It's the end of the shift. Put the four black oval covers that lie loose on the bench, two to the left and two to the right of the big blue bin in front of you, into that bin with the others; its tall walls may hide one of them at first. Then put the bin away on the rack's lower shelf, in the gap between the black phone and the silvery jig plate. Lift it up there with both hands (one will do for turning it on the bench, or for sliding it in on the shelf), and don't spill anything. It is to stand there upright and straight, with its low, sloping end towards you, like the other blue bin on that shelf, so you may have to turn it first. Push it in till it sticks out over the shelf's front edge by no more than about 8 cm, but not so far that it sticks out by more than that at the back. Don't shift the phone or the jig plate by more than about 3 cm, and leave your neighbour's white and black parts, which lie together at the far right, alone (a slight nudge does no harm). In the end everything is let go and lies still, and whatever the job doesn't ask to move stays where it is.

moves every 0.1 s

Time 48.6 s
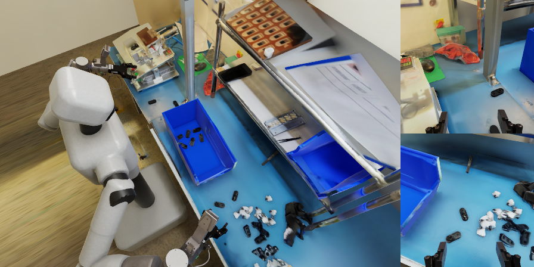C560 R518726287554557562576498435070e410719243 L411727481595529513513503401071e318725398

R504508506498495503492 L500500497495503502500
R508515511496491506492 L501501494491506504500
R515529521493486510486e542466470 L501502492484508507492
R521539528491482512490e559458468 L501503490478509510492e477457540
R524550534489483512486 L504505490474508513490e478449547
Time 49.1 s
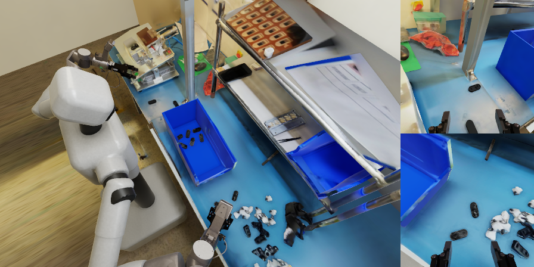C560 R525738296532569564588504452054e427708234 L412727477592539492502476403063e313716410

R528552536488487509491 L505512489471507517494
R526548535490492505489 L510512490473504515493
R524543532491495502493 L514512491476501512495
R519536525492497501500 L519520493482497510493e504483527
R516529521493497500500 L524526496487494508495e505490520
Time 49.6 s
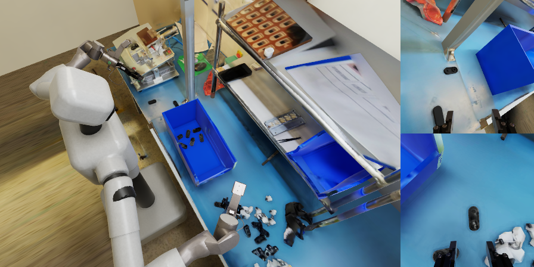C560 R538760311521581555592502461042e454697233 L419734473582550472511439422053e313704428

R511520514494497500500 L523535495493492509493
R507514509494497500500 L525536494498490508495
R504506504497499500500 L521531493502490509492
R501502501 L516528492504491512495e502502502
L509524493508494516500e500484514
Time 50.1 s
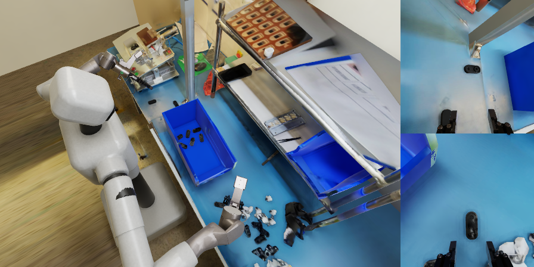C560 R540765314520584550593500463042e462692235 L428751472575566489538445426044e316708431

L500526492509498522500
L495521491511503525500
L493518490512507527500e516460545
L493513489512510524500e520457545
L491513489511512523500
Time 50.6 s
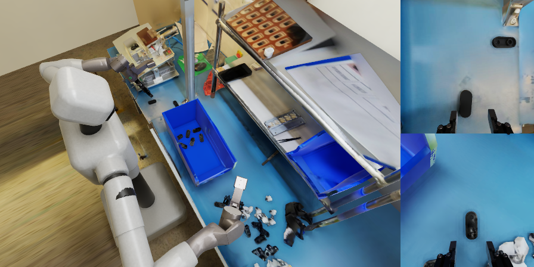C560 R540765314520584550593500463042e463692235 L425761469539592501549480415044e322694448

L491509490509510518500
L493505492509510514500
L495503495506507510500
L497501496504505507500
L498500498502503503500
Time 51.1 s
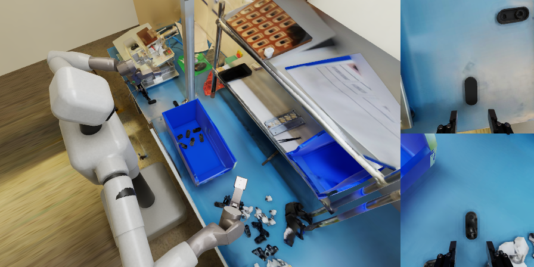C560 R540765314520584550593500463042e463692235 L422763466521597509541500409044e330688457

hold
hold
hold
hold
R503508506 L503510502
R506517512 L505520504
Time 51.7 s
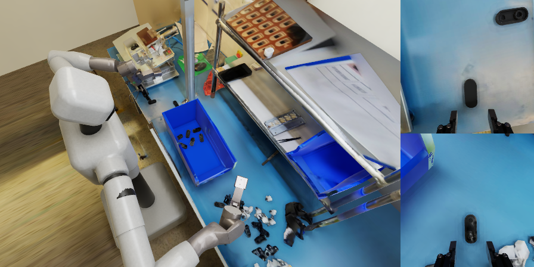C560 R541767316520583551593500463042e465690236 L423766467522597509540500408044e331687458

R505525515 L505529503
R505529515 L505533502
R502526509 L503527501
R500520504497499501500 L501519500
R499511502498499501460 L501509500500500501460
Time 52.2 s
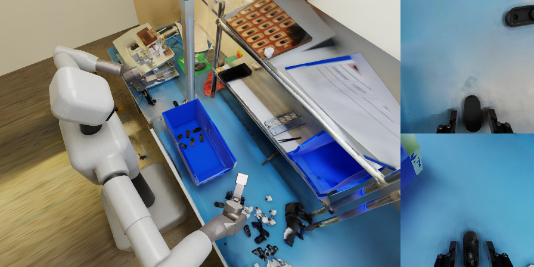C560 R544776322520584551593500463035e477679243 L425777468521597509540500408037e336686462

R498505500499499501460 L500503500500500501460
R498502499500500500472 L500501500500500500470e499505499
R498502499500500500480 L500501500500500500481e499505499
R498502500500500500480 L500500501500499500481
R498501500500500501480 L500500501500499500481
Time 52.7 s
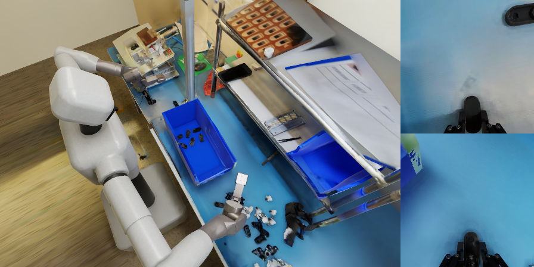C560 R544777322520584550593500463021e478679244 L425778468521597509540500408021e336686462

R498501499
R498502499
R498502500
R498502500
R498501500
R498501499
R498502499
R498502500
R499501500
R494493499496495501490 L503495498497497496490
R490485499492491502490 L506489496494494492490
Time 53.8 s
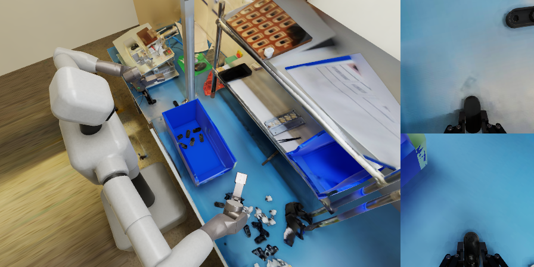C560 R542776321516587547594500467021e477679243 L425777467524597507543496410021e334688460

R486464500490488501490 L513480490489491486490
R484449500489485501490 L518473486485488481490
R481438510499489500490 L521468484483487477490
R478437515507494500490 L523465482481487474490
R475449524519500503490 L527462481481488472490
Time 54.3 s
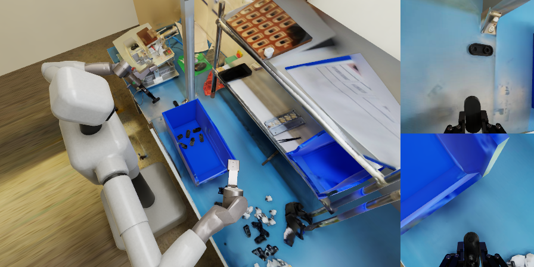C560 R530752324504589546599503485021e470686239 L436762460559580488550453428021e321697446

R476458530527504505490 L529461481481489471490
R478473529528506508490 L534458478482492471490
R482480528527506507490 L537456478483494470490
R483491533523502506490 L543452475486498471490
R481499539519498505490 L545452474489500473490e510514508
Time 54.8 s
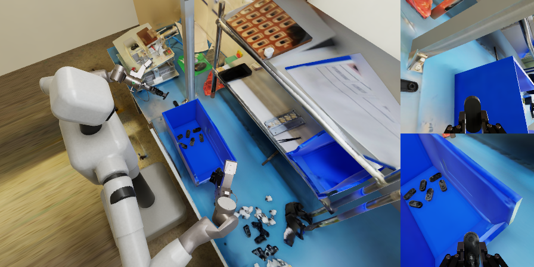C560 R520741340499560580596522485021e459704237 L455739450592534480522415453020e318707437

R479513541511491502490 L546452470494504475490
R476524542506487498490 L546455466497507478490
R475534536500482492490 L546458460500509483490
R483522520499487493490 L526477473502507492490
R484521522498485490490 L526476469503508492490
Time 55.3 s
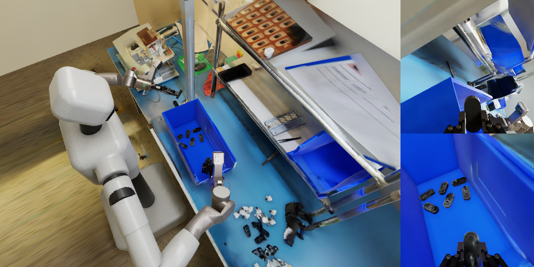C560 R510753356485556581599514509021e468705242 L475721436595506471491411455020e331710450

R479530525497480486490 L532477461507510494490
R472532531498477486490 L534479450513514498490
R478527524499482489490 L528490448518516503490
R480524519499487493490 L526495445521517505490
R485518511499493497490 L524507448524516507490
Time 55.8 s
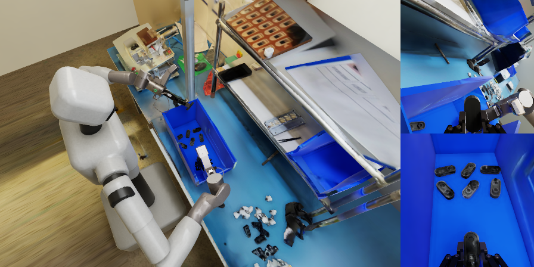C560 R499768366473564572592497538021e472718252 L489720413585523453483426435020e354715462

R488512508500496499490 L521519451527516510490
R495506503500498500521 L517536458527516512490
R498503501500499500521 L516545463527515513490
R500503499500500500517 L513556468525513514490
R500503499 L510557469522513513490
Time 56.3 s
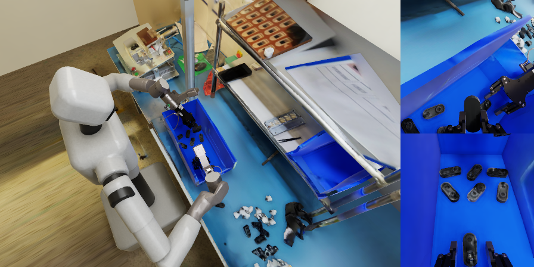C560 R497770368471563572591496541040e472720253 L496744395563564456479460411020e387725460

R500503499 L506558474520511512490
R500503499 L504554476517510510490e541495491
R500503499 L501544481513508508490e531490496
R500503499 L500536488511506506490
R500503499 L500525492508504503490
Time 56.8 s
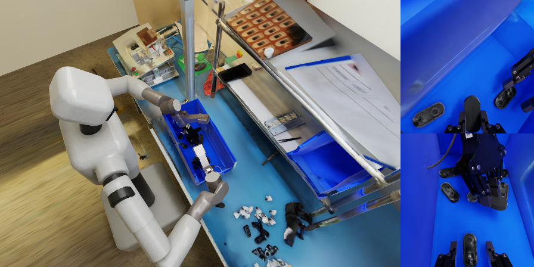C560 R497770368471563572591496541040e472720253 L498767387547582468471480406020e403724455

R500503498 L499518492505503503490e513491500
R500503498 L499509496502501502523e509489504
R500503498 L500502499501501500523
R500503498 L499499499500501500518
R500503498
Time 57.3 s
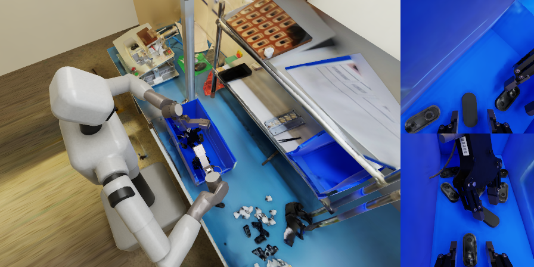C560 R497770368471563572591496541040e472720253 L498771385545584470470482406041e406722455

R500503498
R500503498
R500503498
R500503498
R500503498
R500503498
R500503498
R500503498
R500503498
R500503498
R500503498
R500503498
R500503498
R500503498
R500503498
R500503498
R505494495502502503500 L500490505499502497500
R510486492504504505500 L499480509498503495500
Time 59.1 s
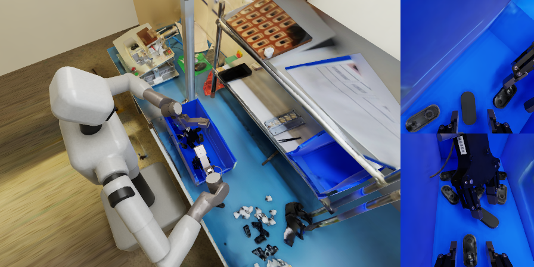C560 R498768368470560574592497539040e471719252 L497768386546582467468481407041e404720457

R521474483508505502500 L498463519497505492500
R525464478513505500500 L497451523496507489500e474468529
R530460468514503493500 L496442531498507486500e466461531
R531461460513500487500 L494439535499508485500
R527466457508496482500 L491440539499508487500
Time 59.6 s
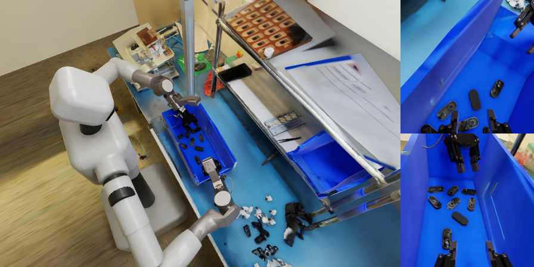C560 R511748354478544587591477534040e467707242 L494742398556569455450484415041e389706469

R521474458504493479500 L490443545500506488500
R513483466501491480500 L486450550499505490500
R509491471498491482500e497478493 L482457554499505493500
R509502467491491479500e492493494 L479475559499504497500
R511510460485490475500 L478487560499504498500
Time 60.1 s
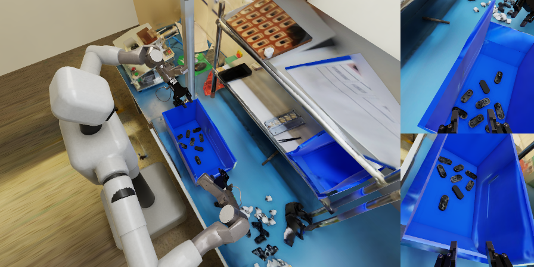C560 R518743335483557580569449551040e465695237 L485722422558561445438489422041e367692473

R510516463481490477500 L475510560500503502500
R510519468478490480500 L473526559501503504500
R506520474476486482500e510477500 L472541554503504505500
R504521478475484484500e517468503 L473548550505503505500e489506497
R502522479474482487500 L472553543508504505500e493508497
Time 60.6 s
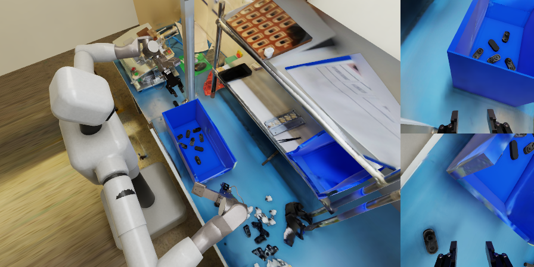C560 R523753319493588546536459584040e467689238 L471737449549568445432490427041e357690472

R501522480474481489500 L473555540509505505500
R501519481476482491500 L474552535509505504500
R500517482478483493500 L476548531509505503500
R500514485482486495500 L478540525507504503500
R499512489486489497500 L481533521506503503500
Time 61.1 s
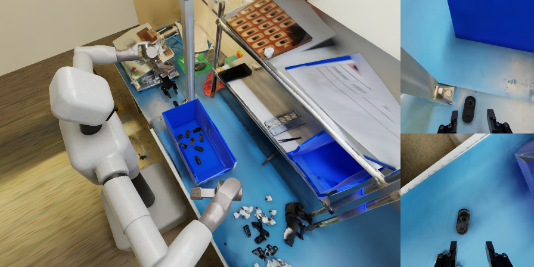C560 R525762310499600509507491599040e478674244 L460760465541578453426498433041e356692471

R499509493490492498500 L487523515504502502500
R499506495492493499500e511482513 L491516510502501501500
R499503498496496500500e506487509 L495508504
R500500498 L497504501
L499502501
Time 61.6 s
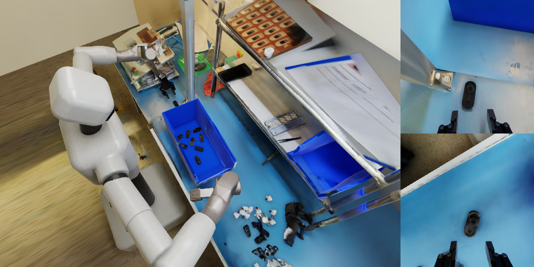C560 R525764308500600500499500600040e482669248 L457765469539580454425500434041e355692471

L499502500
L499502500
L500502500
L500502500
L500502500
L500502500
L500502500
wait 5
R499508501500507500500 L505509496
R498515502500513500500 L510517492
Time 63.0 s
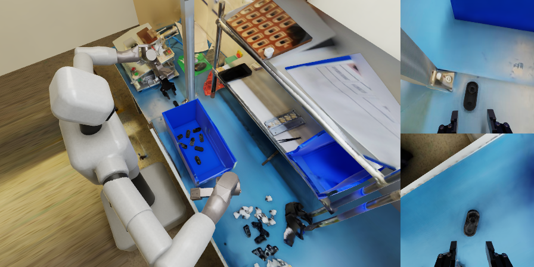C560 R525765309501600500506500600040e482669249 L458767468540580455425500434041e356693471

R495527501500514501500 L512524487
R495535501500512501500 L512526486
R496532498499507501500 L509521488
R497523497 L505514491
R499512498499501501460 L503506497500500500460
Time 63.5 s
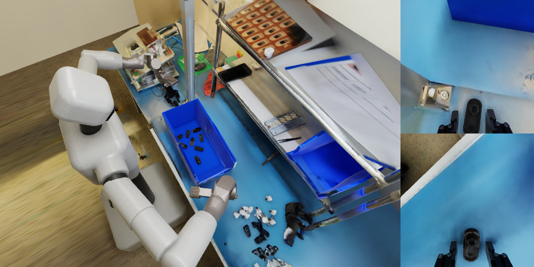C560 R524778309500600501519499598034e485669252 L463777463539580454425500434034e361698471

R500504499499500500460 L500502499500500500460
R501501500500500500473e499507497 L500500500500500500473
R501500501500500500480e499507497 L500500500500500500478
R500501501500501500480 L500500500500500500478
R500501500500500500480 L500500500500500500478
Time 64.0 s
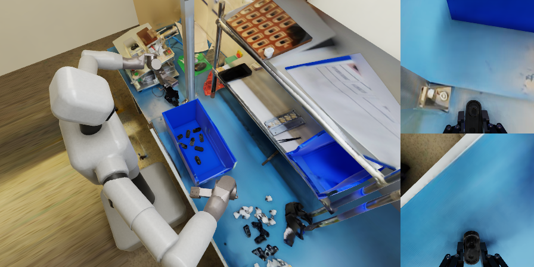C560 R524778309500600500519500598022e486671252 L463777463539580454425500434023e361698471

hold
hold
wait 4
R496489499499499503490 L500490495500503501490
R492478497498497505490 L500479490499506502490
R493460501500497506490 L506459485499509499490
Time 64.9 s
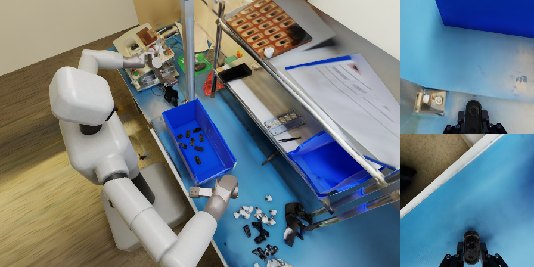C560 R520773308493600497516504599022e484671251 L462772460535580451421497439023e362697472

R491448505501499507490 L510447484500510497490
R494442522508509504490 L516437482501508493490
R495442536514519502490 L520433482502506490490
R494448541519525502490 L520433478502506488490
R493454543521528502490e479520480 L521434476502506487490
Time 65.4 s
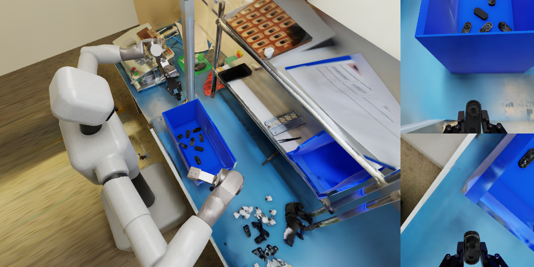C560 R516747321487597521544487589022e477673244 L470742449539576448414510450023e363693473

R495468540524525506490e481527483 L521437470503508487490
R498479537526521508490 L521439465503509487490
R500494534523515511490 L521453456503512489490
R498502535521509512490 L520465453504514491490
R498512532515505511490 L520488445505516495490
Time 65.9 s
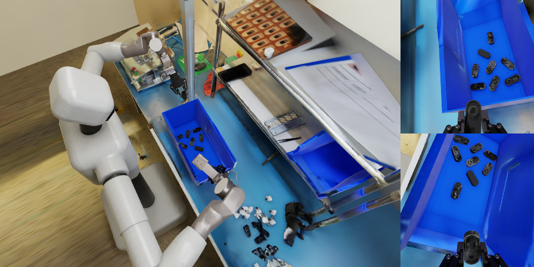C560 R515740342485576563571464561022e474680241 L481720430542571444410528468023e374692473

R496517532513502510490 L520503440506517498490
R493529535508499510490 L516523438504518503490
R492540538505498511490 L514534441504518506490
R488550535499496510490 L509546449502516509490
R487554531495495508490e539512549 L506551452500515510490
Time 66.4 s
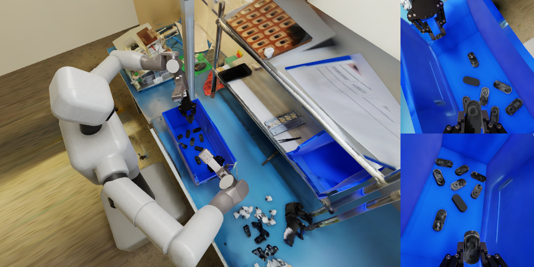C560 R513754361473564572575468557022e491668259 L488735402519577440403522498023e399697469

R487547525494495506490e528522537 L502558460499512511490e540508483
R489539521495497505490 L499561463499511511490e537508481
R492527515496498504490 L498558471502508510490
R494517511497498503490 L498553473502506509490
R497508506499499501521 L497544477503504507490
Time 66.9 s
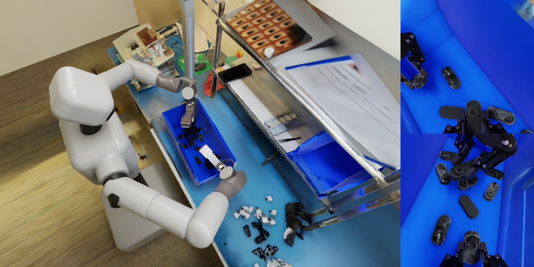C560 R510769370466567566574476563022e499676271 L488763385497579439401506513023e415703460

R498503502500500500521 L497537481504503505490e520500486
R499501500500500500517 L498524487503502503490e515493491
L499516494504502502490
L501507498502500501520
L500501499500500500520
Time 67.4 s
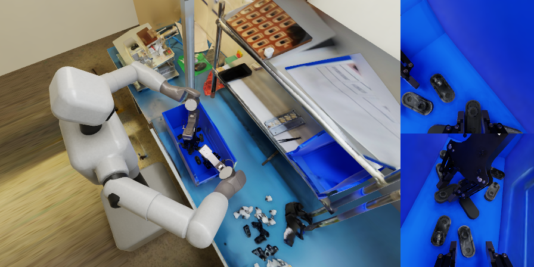C560 R510769370466567566574476562041e499677271 L487772380491582443401501516031e421703456

L500499501500500500516
hold
hold
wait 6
R501491494501502499500 L501489502500501499500
R502483488503503498500 L501478504499503498500
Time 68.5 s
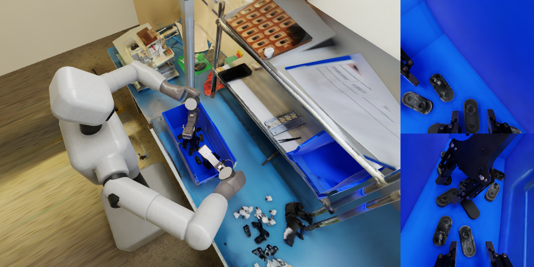C560 R509767368467566567575475562041e496677267 L487770381491582443402501518040e420701457

R506470477504504495500 L504458505495501498500
R507462468504504493500 L506445506491497498500e491477513
R511452462507506489500 L508439509490488504500e489474514
R513448459509507486500 L507440511492482511500
R517448457512509484500 L503447507495478518500
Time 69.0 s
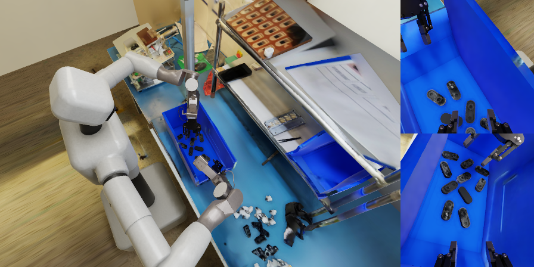C560 R513748349484565574573457553041e476681243 L489743384494572430400490499040e417692462

R521450456514510483500 L500451502496476522500
R526453455509507480500 L495459494497477524500
R530454455504503476500 L492464488498478525500e500479501
R531456462500500476500 L485475481503482520500e501481500
R531462467497499478500e492504498 L479486479509486515500
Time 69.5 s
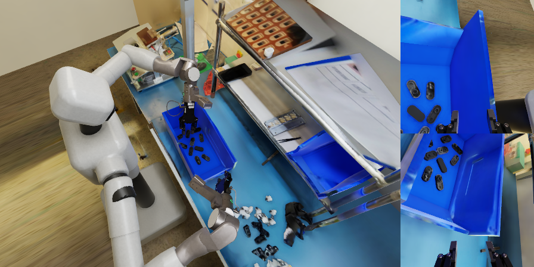C560 R526727328511560579552429547041e453699233 L484725378494569428422452461040e416683463

R526470473496498482500e498497499 L478494476514495500500
R520478476495499486500 L482500476519502486500
R513485484496499491500 L486502479523506483500e505453493
R509488490497500494500 L491503486525508483500e510446485
R505494495498500497500 L496503492522508486500
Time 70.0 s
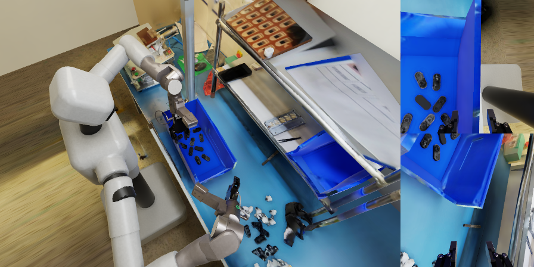C560 R534718319521563575537424553041e453698233 L478725369509589455414485452040e419668459

R501497499 L496503496518507491500
L497502499513505495500e505465483
Re498492498 L498501500510503496500e502469484
Re498492498 L500501502506501498500
hold
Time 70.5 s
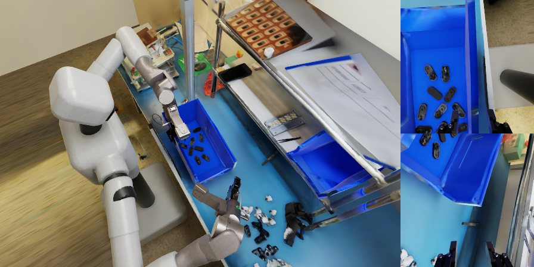C560 R535718318521563575537424554041e453696232 L477726369514595471410499456040e421656453

hold
hold
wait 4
L500505499
L499511499
L497523498e501497498
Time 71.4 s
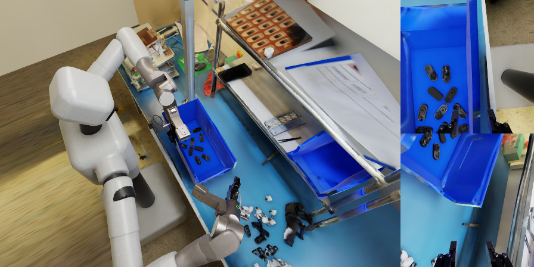C560 R534718318521563575537424553041e452696232 L477729369514595471410500455040e421656453

L497531498e502497497
L498527502
L498520501
L498510499500500500460e499489495
Re499493498 L498504499500500500460e496481492
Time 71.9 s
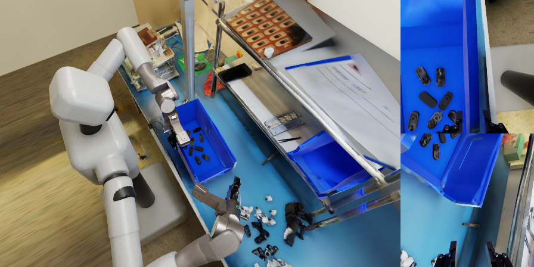C560 R534718318521562575537424553041e452696232 L476739368514595471410499455020e422654451

Re499492498 L500500502501500499473
R500502499 L500500502500500500489
L500501502500500500489e498490496
L500501501500500500489e498490495
L499498503501502500490
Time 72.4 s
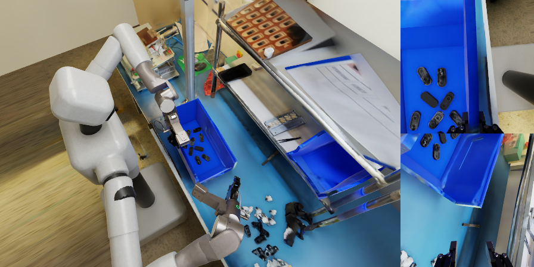C560 R534718319521563575537424554041e452695232 L476738368514595471410500456012e421649449

L498495505501504500490
R498501502506499498500 L496495507500508501490
R495502504511498497500 L494496509499511501490e489490502
R490508507518498498500 L494497514499516501490e487491505
R487507513524497498500 L494498519499521500490
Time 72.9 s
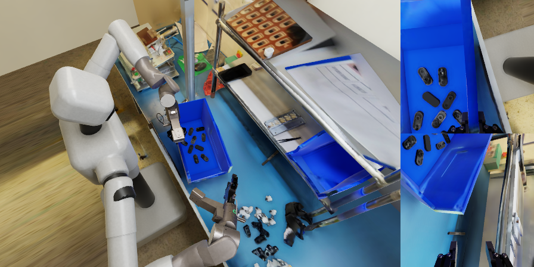C560 R532718322520544587531412537041e449697232 L475737374508595470402501478012e417646450

R486513523526494500500 L495499524499524500490
R488515533527492501500 L496499526499526501490
R491518543516488499500 L500499528500526501490
R494517549506485495500 L502499528500526501490
R496508550495484487500 L504500527499527501490e506512504
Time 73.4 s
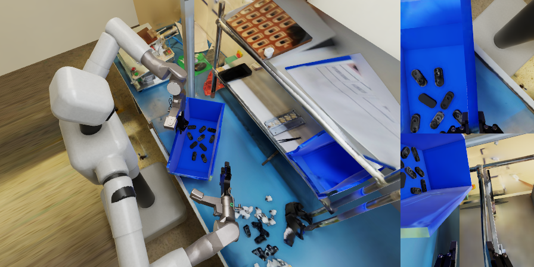C560 R527725342503517599521404516041e459698236 L474737388492595470404500527012e415646452

R497505546487484481500e564418521 L507501525499526501490e510512501
R500499537483486478500e555405525 L509500522499525501490
R498508529476487476500e539420529 L511500521499525500490
R495509524476488477500 L512501520499524500490
R494507521476489478500 L513501518500524500490e520499480
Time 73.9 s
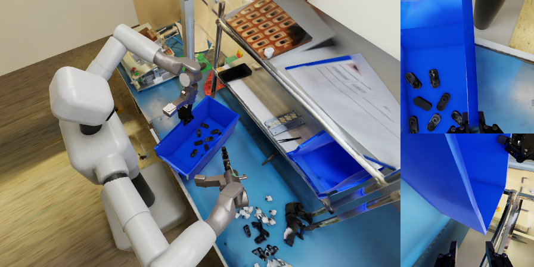C560 R527727358495549587479414547041e479666247 L479737401479595476426500567012e422651449

R493503520476489477500 L514500514500522500490e521488469
R491499519477489476500e508475519 L514500515501520500490
R490495517478488475500e506482515 L513502514501516500490
R489491517480488476500 L511502511501513500490e515497477
R487490516484489477500 L508504508501509500490
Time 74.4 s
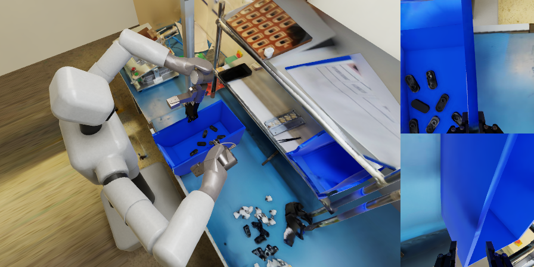C560 R523727366509579560440456567041e483651257 L485737406473595483450501587012e430648437

R486490514486490478500e502485514 L505506506501506500490
R485493511491496482500e504499506 L501505504501503501490
R482496512495500486500 L499503503
R485500507497502491500 L498502502501501501531
R491499503498502494500e505507501 L498501501501501500531
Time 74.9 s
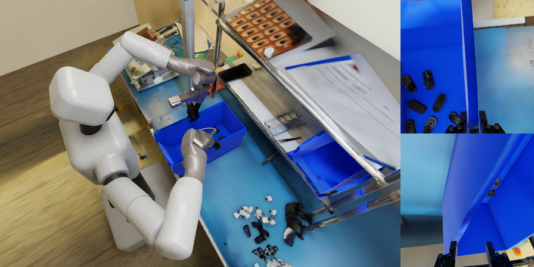C560 R518724370529582549430483570041e484648262 L486738407472595485453500588026e432649434

R496499501499502497500e504508499 L499501499500501500525
R497500502 L499500499500500500507
hold
hold
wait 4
R497498490497498501500
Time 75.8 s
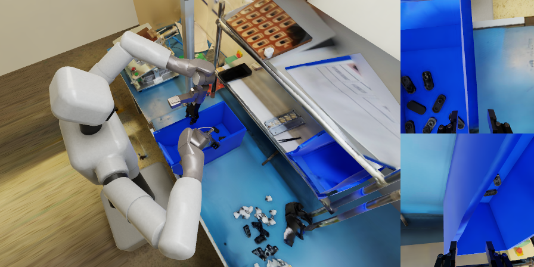C560 R516724369530582548430485570041e484650260 L486738407472595485454500589042e432648434

R494496480495495502500
R491491464492496504500e490521474
R489488451490498506500e487526470
R486482446491501508500
R485479442491505509500
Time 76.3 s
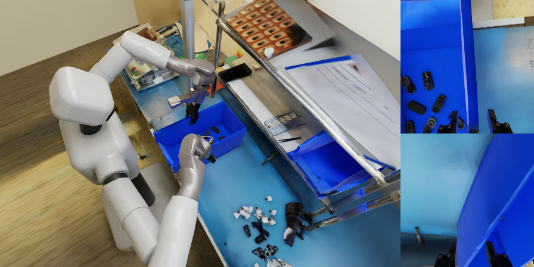C560 R509720346518593532430489570041e477658249 L486738407472595485454500589042e432648434

R485480448494509509500
R485481456497511508500
R485484466500511507500
R487487474502510506500
R490488480507511505500
